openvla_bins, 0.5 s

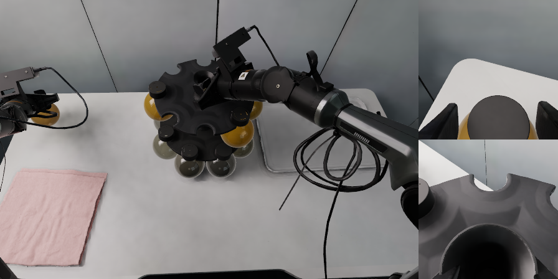R -10 -128 605, -60 -18 78, 70 -59 41, 37. L -510 -116 757, -32 -36 88, 93 -30 21, 54. Camera 687, 2 -55 -84

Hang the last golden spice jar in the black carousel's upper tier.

128 128 128 128 128 128 90 128 128 128 128 128 128 77
